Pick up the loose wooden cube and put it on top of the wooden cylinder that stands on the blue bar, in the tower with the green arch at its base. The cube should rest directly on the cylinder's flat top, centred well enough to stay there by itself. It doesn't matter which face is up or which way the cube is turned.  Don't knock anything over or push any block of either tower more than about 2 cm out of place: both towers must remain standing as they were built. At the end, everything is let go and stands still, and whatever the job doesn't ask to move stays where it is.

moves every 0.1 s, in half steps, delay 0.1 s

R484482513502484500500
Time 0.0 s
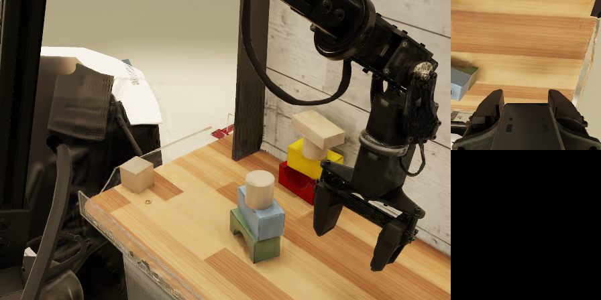C532 R528588355485599492429495571052

R468462525504468499500
R458452533508462498500
R455452538508460498500
R451456542506460499500
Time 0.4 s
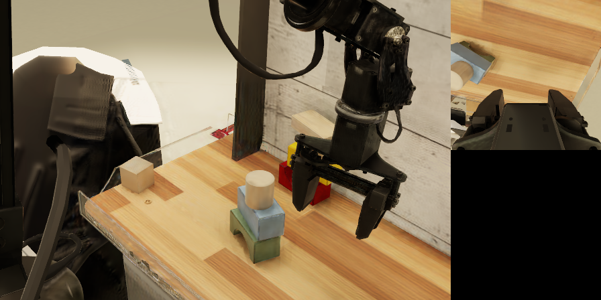C532 R522582360489599493416494554052

R448460545506462501500
R444470546506460501500
R444478544506460501500
R442488548506460501500
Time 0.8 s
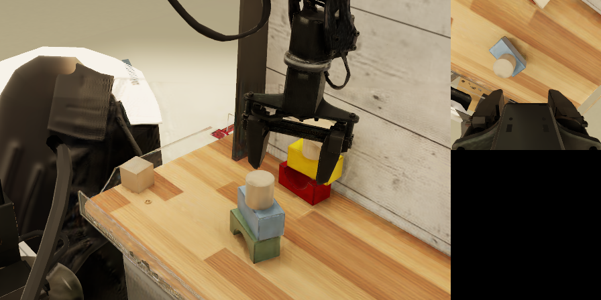C532 R512575368492600496404493527052

R443498552506460501500
R441510551506460499500
R440518549506460499500
R461512530502476502500
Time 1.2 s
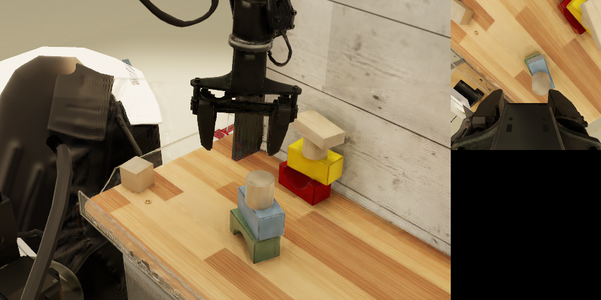C532 R501575377493600497400493499052

R463516528502476502500
R457528537504468499500
R465522527502476500500
R462526526500474502500
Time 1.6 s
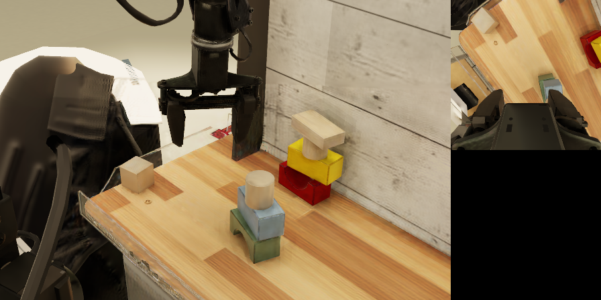C532 R493578383495600501402495479052

R457532537504466501500
R448536545502462502500
R448536547502460502500
R467524531500476502500
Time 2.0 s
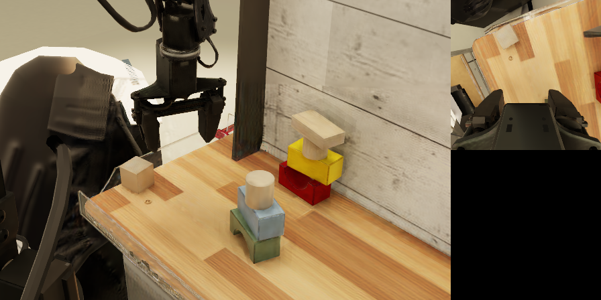C532 R485583390495600503410496456052

R471524526500480500500
R474524534504478499500
R470526533504478499500
R482518522502486500500
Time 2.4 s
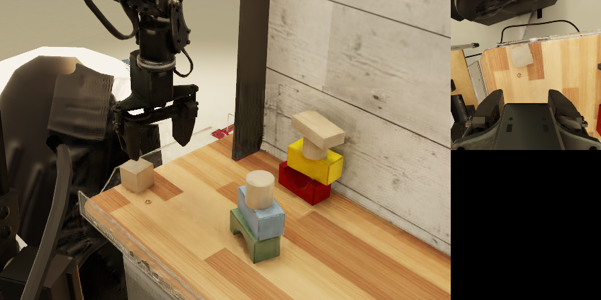C532 R479588394494600503419497442052

R485514517502488502500
R487514519502488502500
R487516519502490500500
R489514518502490500500
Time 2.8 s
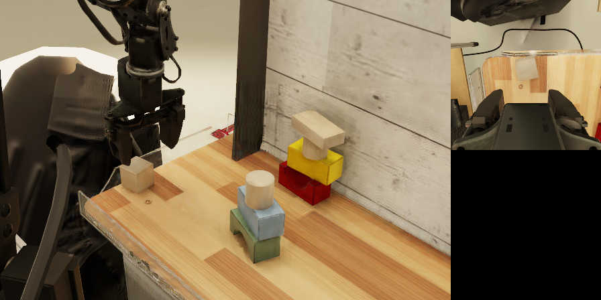C532 R476591397494600504425498434052

R491512516500490500500
R491512516502492500500
R491512514502492500500
R493512514500494500500
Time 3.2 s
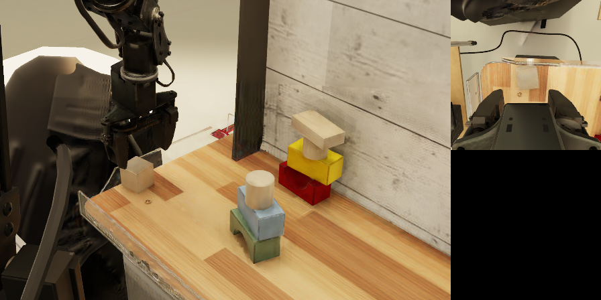C532 R474593398494600505429499429052

R496508511
R498504509
R500502510
R500502508
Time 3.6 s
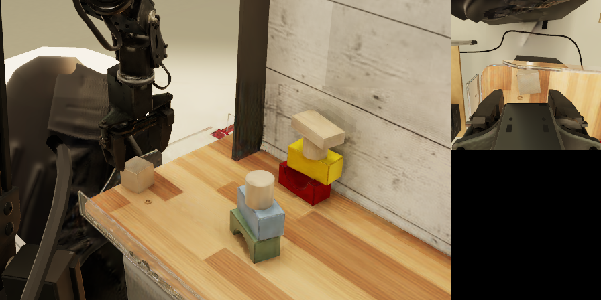C532 R473593399494600504431499428052

R500502508
R500502508
R499502506
hold
hold
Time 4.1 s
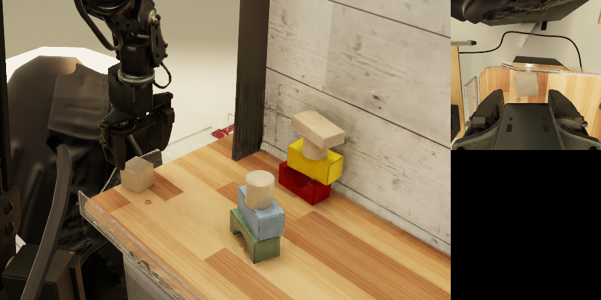C532 R473594400494600505431499428052

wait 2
R500516498
R500526498
R498532492
R498526492
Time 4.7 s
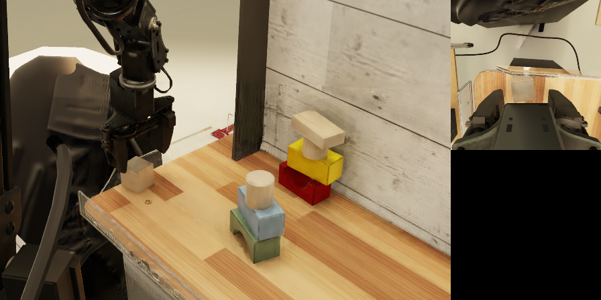C532 R474596401494600507431501428052

R498524488
R497522486
R497522486
R498520488
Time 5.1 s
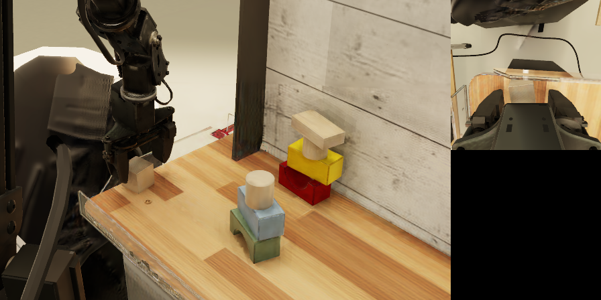C532 R473600401494600507430501428052

R498520488
R496516489
R498512488496498501466
R498506488498498500466
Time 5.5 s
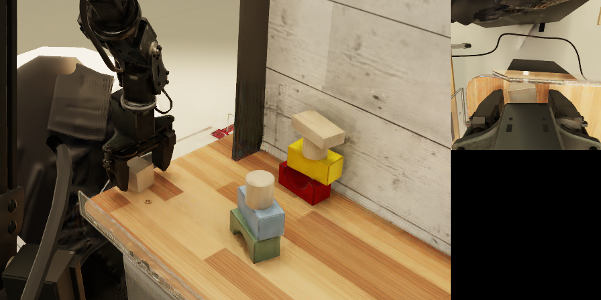C532 R473602401494600507431501428045

R498504488498498500480
R500504490498500500488
R500506488496500501488
R500504490496500501488
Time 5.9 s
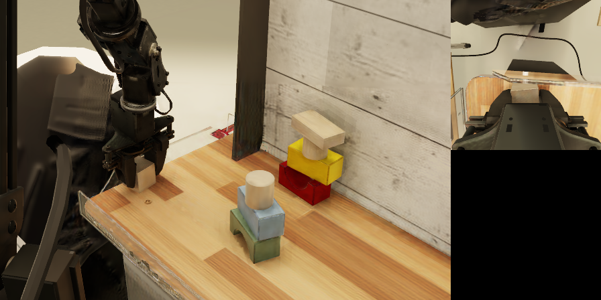C532 R473602401494600508431501428030

R498504492
R498504492
R501504494
R499502494
R499502496
R511470492500510500490
R520436486500522500490
R533408481502528500490
R553388487509528496490
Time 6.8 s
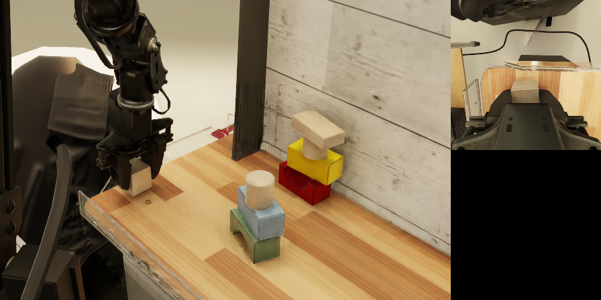C532 R473598396492600503426496433030

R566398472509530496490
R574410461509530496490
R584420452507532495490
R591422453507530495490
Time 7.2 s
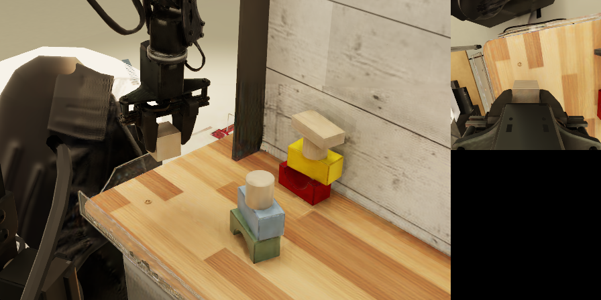C532 R484581388492600505414496449026

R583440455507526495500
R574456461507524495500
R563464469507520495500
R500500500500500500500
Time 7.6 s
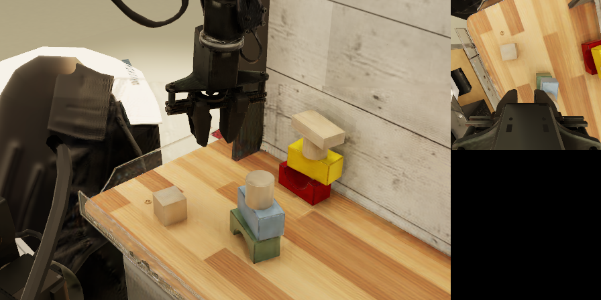C532 R497575378493600506407495464019

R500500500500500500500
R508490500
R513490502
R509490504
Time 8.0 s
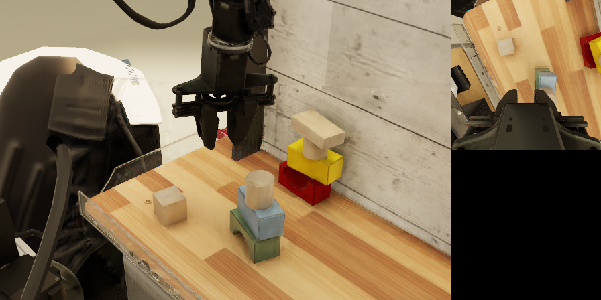C532 R498575377492600505407495464019

R507490505
R509490504
R493512516503494493533
R475534527500488492533
R471534520497488495520
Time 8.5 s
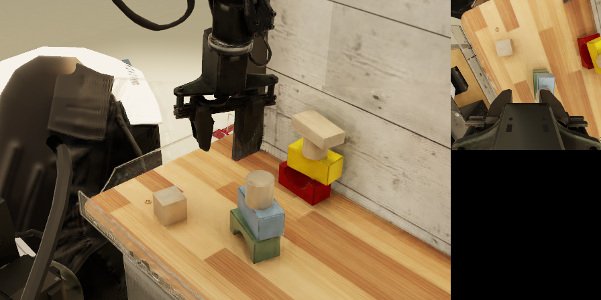C532 R497576378494600507407497464039

R469540518495488497500
R468542523499488494500
R465542519497488495500
R476524513497492496500
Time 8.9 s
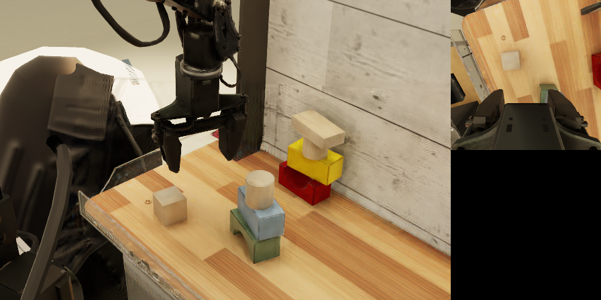C532 R491584382497600504410499457051

R482522512498492498500
R486524513500494498500
R485524509497494496500
R489520506499494496500
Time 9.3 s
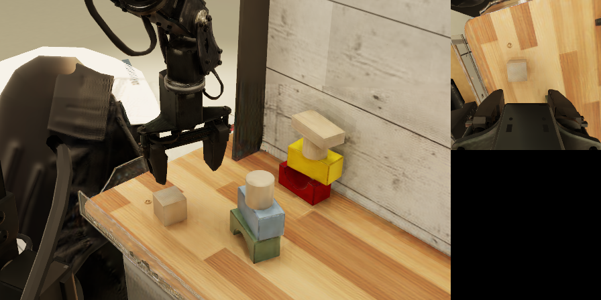C532 R488589384498600503412499453051

R489516508500494498500
R491514508
R491514508500496498500
R492512510
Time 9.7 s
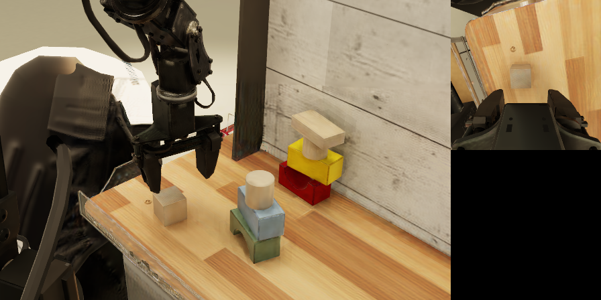C532 R486591384499600502413500451051

R491512508500496498500
R495508503
R499504504
R499502504
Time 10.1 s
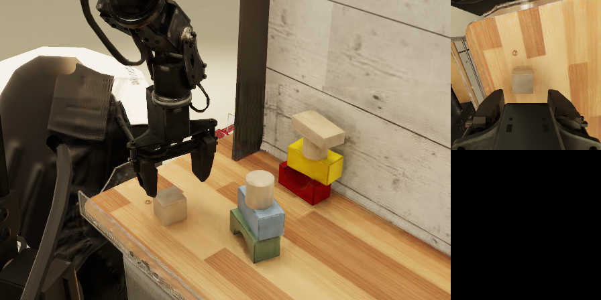C532 R485593385499600501414500449051

hold
R499500504
R501500504
hold
hold
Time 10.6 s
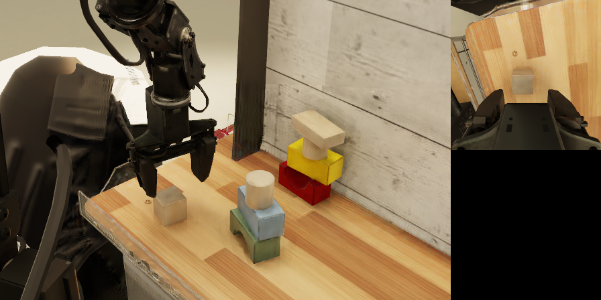C532 R485593385499600502414500449051

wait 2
R498514502
R496524503
R496526499
R495522497
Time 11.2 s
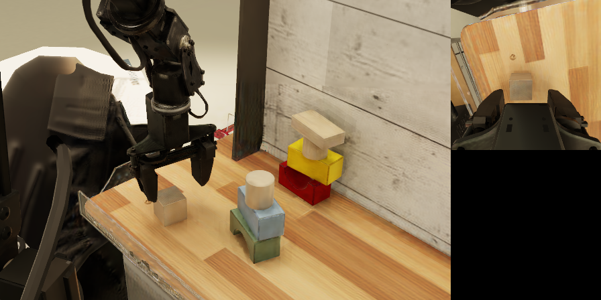C532 R485596386500600503414501449051

R496518499
R496516499
R498516498
R498516498
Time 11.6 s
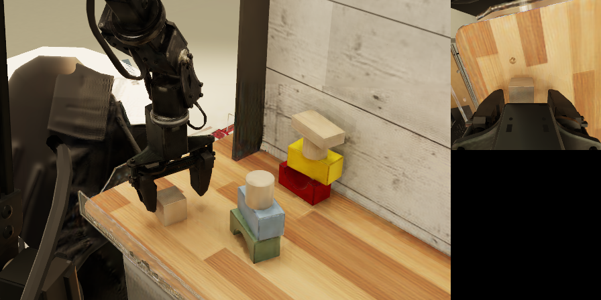C532 R485599386500600502414501449051

R498512498
R498506498500500500467
R497504496500500500467
R497502496498500500480
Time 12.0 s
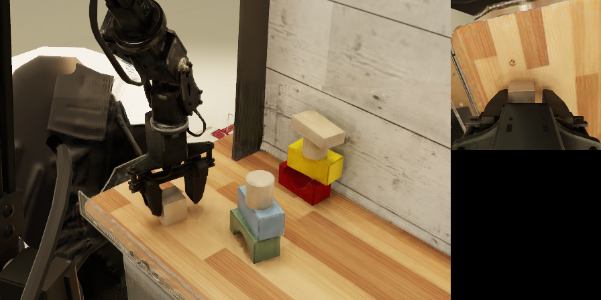C532 R484601386500600502414501449033

R498500498498500500490
R500500498500500500490
R500500498500500500490
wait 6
R508466498500510500490
R516432499500520500490
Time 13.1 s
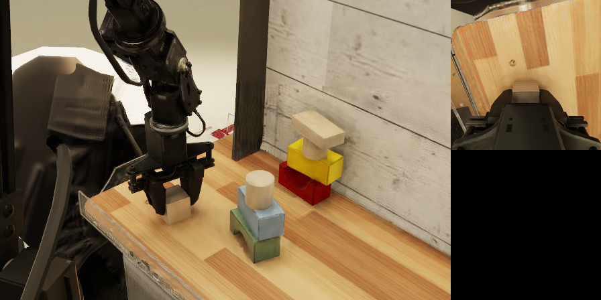C532 R484601386500600501413501450029

R528400496504522499490
R536384497507524496490
R553384491509526494490
R564392483507524496490
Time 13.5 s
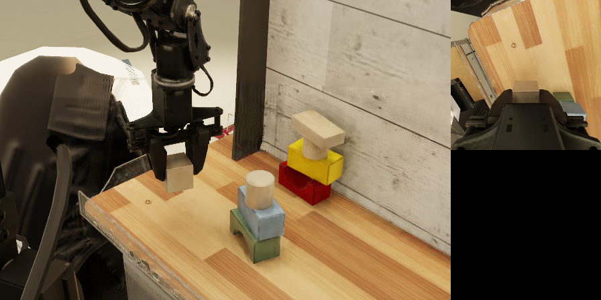C532 R487585383498600498407497462029

R569420476507522496490
R567442476509520496490
R558454474505518497490
R544464483505512497490
